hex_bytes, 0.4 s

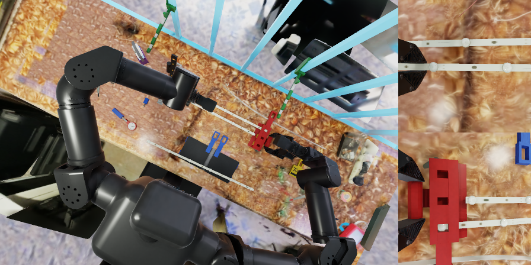R 357 981 -67, -31 94 16, 45 0 89, 56. L -52 959 142, -2 100 1, -45 0 -89, 11. Camera 996, 0 100 -2, 100 0 0

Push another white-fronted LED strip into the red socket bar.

800800800800800800DC282D804819800800800FFF
